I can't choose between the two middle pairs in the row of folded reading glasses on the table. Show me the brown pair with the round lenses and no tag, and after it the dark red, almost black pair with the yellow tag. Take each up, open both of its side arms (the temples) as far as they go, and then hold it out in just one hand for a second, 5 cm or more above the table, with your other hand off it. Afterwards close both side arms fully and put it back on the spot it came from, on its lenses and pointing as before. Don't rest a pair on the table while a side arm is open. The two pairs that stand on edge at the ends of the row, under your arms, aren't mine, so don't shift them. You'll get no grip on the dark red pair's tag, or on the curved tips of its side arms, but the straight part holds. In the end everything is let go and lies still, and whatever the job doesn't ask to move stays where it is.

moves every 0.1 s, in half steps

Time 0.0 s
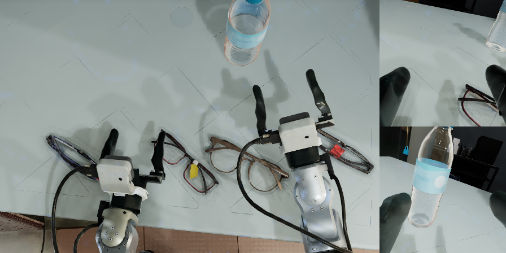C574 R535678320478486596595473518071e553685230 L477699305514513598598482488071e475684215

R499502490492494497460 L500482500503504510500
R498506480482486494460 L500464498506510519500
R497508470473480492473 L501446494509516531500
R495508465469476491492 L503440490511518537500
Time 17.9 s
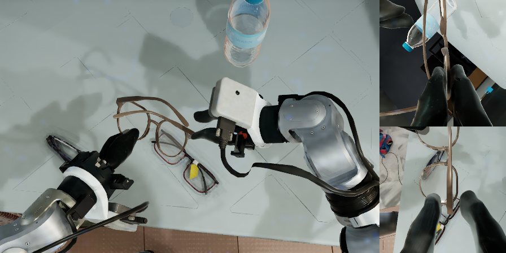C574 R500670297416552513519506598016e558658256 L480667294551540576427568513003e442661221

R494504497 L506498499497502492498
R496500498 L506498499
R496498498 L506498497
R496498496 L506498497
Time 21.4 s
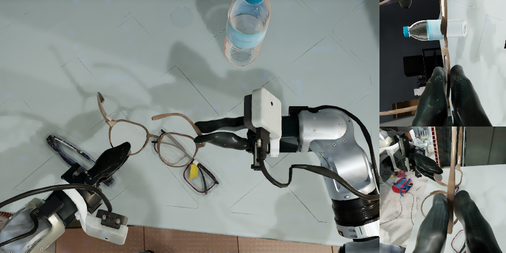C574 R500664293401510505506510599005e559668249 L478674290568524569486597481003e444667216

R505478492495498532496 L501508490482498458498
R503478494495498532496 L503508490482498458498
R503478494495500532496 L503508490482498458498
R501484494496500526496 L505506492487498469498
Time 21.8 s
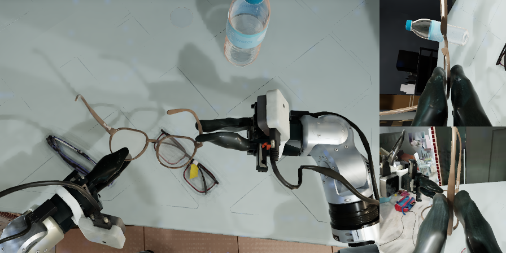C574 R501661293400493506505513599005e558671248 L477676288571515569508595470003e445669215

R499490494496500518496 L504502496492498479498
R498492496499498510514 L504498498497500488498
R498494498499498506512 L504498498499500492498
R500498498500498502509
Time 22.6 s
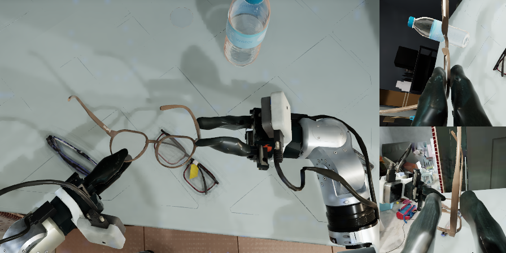C574 R501659292401487505503513599016e558672247 L477676288571512569516593467003e446669215

R528504498
R536506499
R530504499
R520504500
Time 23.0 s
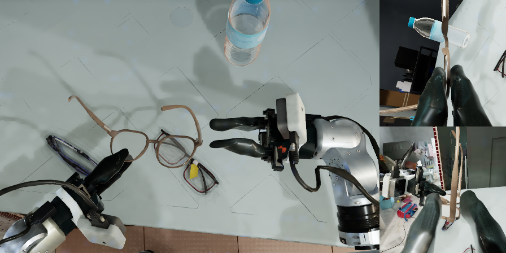C574 R506660292401488504503513599016e560672246 L478676288571512569516593468003e446669215

R516504499498502502484
R518506500498502502484
R520506500498502500495
R520504500
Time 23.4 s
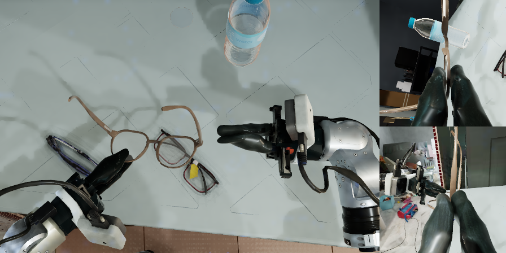C574 R508660292401487505503513599000e562672245 L478676288571512569516593468003e446669215

R520504500
R518504500e520494498
R512504501e516494499
R506504501
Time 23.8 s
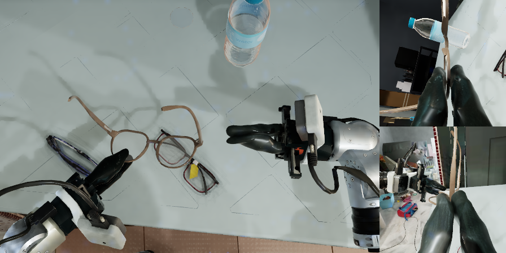C574 R511660291401487505503513599000e564671245 L478676288571512569516593468003e446669215

R498504500
R500504502
R502504502
R502504502
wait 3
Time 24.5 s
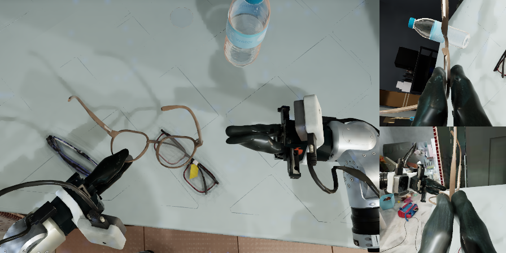C574 R511661291401487505503514599000e564671245 L478676288571512569516593468003e446669215

hold
hold
hold
hold
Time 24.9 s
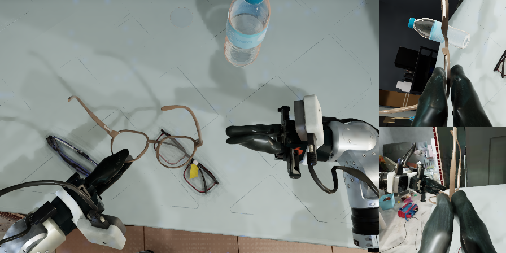C574 R511661291401487505503514599000e564672245 L478676288571512569516593468003e446669215

hold
hold
hold
hold
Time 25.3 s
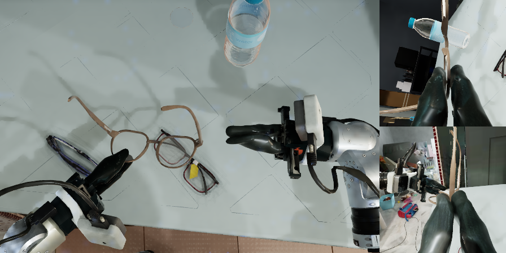C574 R511661291401487505503514599000e564671245 L478676288571512569516593468003e446669215

hold
R484492503502500496500 L500498502501500506498
R469482505505502494500 L500496504505502512498
R455474506505502488500 L499494506510502523498
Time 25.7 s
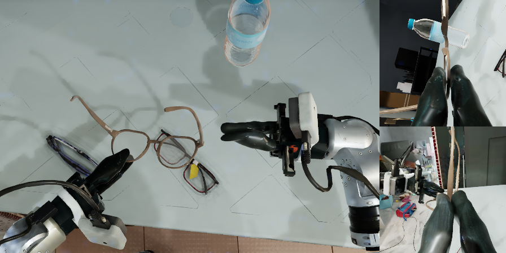C574 R508659292401489506505512599000e563671246 L478676288571514569512594469003e446669215

R449472508505502486500 L497490508513502529498
R459488506506504480500 L497484510519502536498
R471506505506506478500 L497480514523502540498
R478518504506506476500 L499480516524502544498
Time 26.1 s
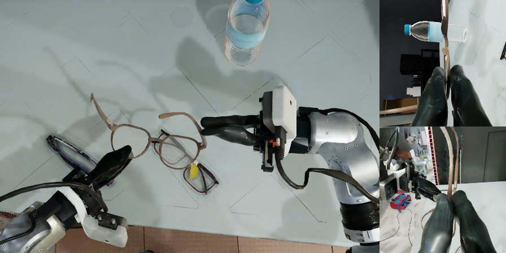C574 R502658294400499508508509599000e562669249 L479674289570521568492597478003e444667216

R479520506504506478500 L499480516524500544498
R477520508504506478500 L497480514522500544498
R477522508502508478500 L497480514524500544498
R475522510502506478500 L497478514524502544498
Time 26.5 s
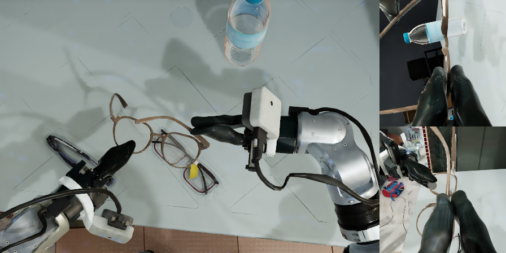C574 R499662295402512513513506599000e561667250 L480672291566530569467594491003e443665217

R475522510500506478500 L499480514524502544498
R473524514500504480500 L497478516524500544498
R475528516498504480500 L499480514524500544498
R472528518498504480500 L499480514524500544498
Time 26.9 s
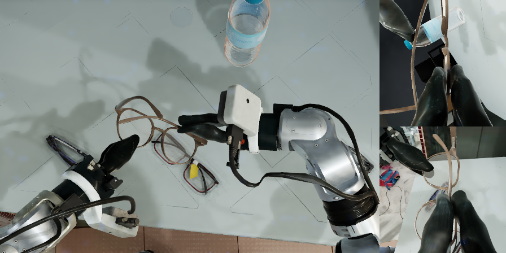C574 R494666297404523515516504599000e558665252 L481669292559536572445583504003e442663219

R474530518498504480500 L501482514522500544498
R481522514497502484500 L499486512517498534498
R487516509499502490500 L499486508512500521498
R502500502500500498500 L502488500511502513498
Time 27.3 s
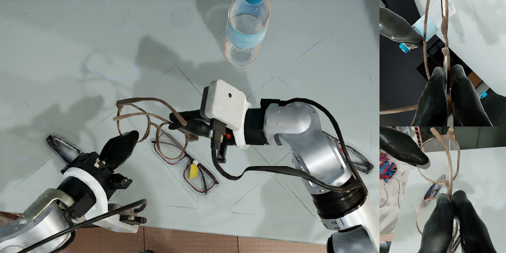C574 R491669299406530515517505598000e556663254 L480669294551542575430571509003e442661220

R512486499502500502500 L502488498509504511498
R524458500 L499492492512504519498
R530434503502504502500 L489498489513504529498
R520440500 L485500493512500527498
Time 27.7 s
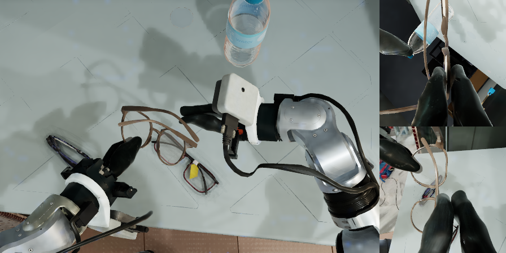C574 R496663300406531517519503598000e557660255 L480669291550543575423562515003e441660219

R502436500499500494500 L480494494511500529498
R488428503498500482500 L478494494511500533498
R492446503495502484500 L478494498508498527498
R486460499490504479500 L480492500507498529498
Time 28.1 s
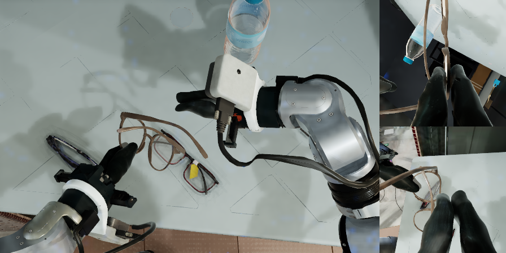C574 R494652300409538517519501598000e555650258 L478669289545548576415549519003e439658218

R480460494488504475500 L478490500507498531498
R480458496490502475500 L480490500507500529498
R485478487488502477500 L482490502506500527498
R487490483488504477500 L482488504506500527498
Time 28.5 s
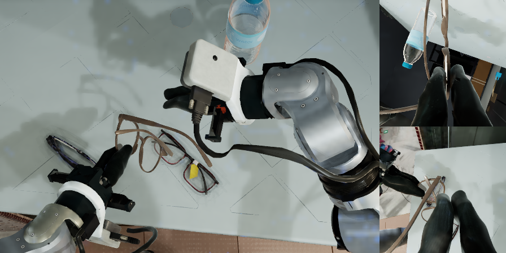C574 R490645298415550515519504598000e550639260 L476668289538552576409535522003e438655218

R486486479490502477500 L482488504506498527498
R489488485494502481500 L484492505504498522498
R493498487493504485500 L486492505505498516498
R495504488495504490500 L485492507505498514498
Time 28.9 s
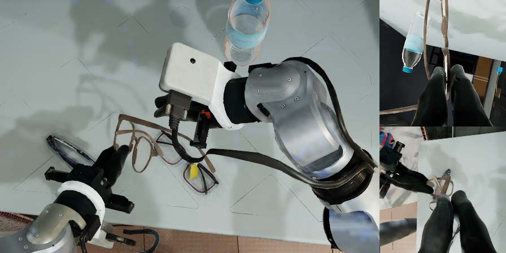C574 R488644294420559512520506598000e547633260 L475667288534555576406524524003e438652219

R495504486497502490500 L485490507505496512498
R495502486499500492500 L485488507505496512498
R495500486499500492500 L485490507503496510498
R493500485499502492500 L487490507503498510498
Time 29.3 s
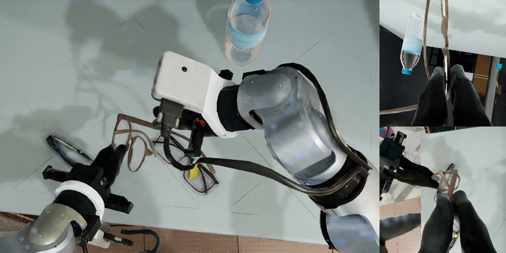C574 R488645292424564511520507598000e546632260 L475666288531557577405518525003e437651220

R495498492499502494500 L487492507503496506498
R498496496 L487494507504496504498
R500496500 L489494507504496502498
R500496502 L489492507
